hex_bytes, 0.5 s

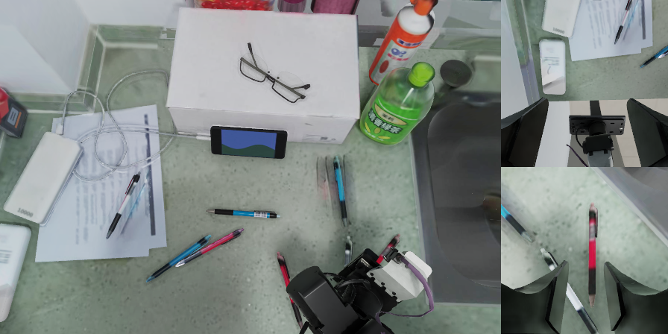R 216 706 43, 58 50 65, 74 2 -67, 39. L -365 450 79, 4 88 47, 100 0 -7, 87. Camera 760, 0 95 31, 100 0 0

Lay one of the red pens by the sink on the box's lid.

8067F58067FE7FE80D8F3800800800800800800000
